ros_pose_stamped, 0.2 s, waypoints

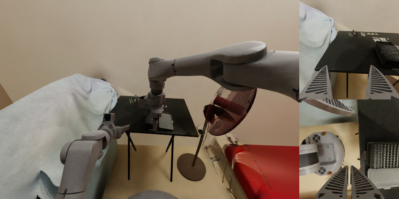R 419 -8 91, 0 0 -100, 99 -14 0, 7. L 441 216 83, 84 0 -54, 0 -100 0, 119. Base. Camera -116 26 598, 86 0 -50, 0 -100 0
right_pose: {position: {x: 0.4188, y: -0.0078, z: 0.0915}, orientation: {x: 0.756, y: 0.655, z: 0.003, w: 0.000}}
right_gripper: {position: 0.0073}
left_pose: {position: {x: 0.4413, y: 0.2162, z: 0.0830}, orientation: {x: -0.878, y: 0.001, z: -0.480, w: 0.000}}
left_gripper: {position: 0.1186}
base: {forward: 0.0000, left: 0.0000, turn_left: 0.000}

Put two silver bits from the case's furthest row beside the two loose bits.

right_pose: {position: {x: 0.4189, y: -0.0077, z: 0.0917}, orientation: {x: 0.756, y: 0.655, z: 0.003, w: 0.001}}
right_gripper: {position: 0.0080}
left_pose: {position: {x: 0.4413, y: 0.2162, z: 0.0831}, orientation: {x: -0.877, y: 0.001, z: -0.480, w: -0.001}}
base: {forward: 0.0098, left: 0.0028, turn_left: 0.000}
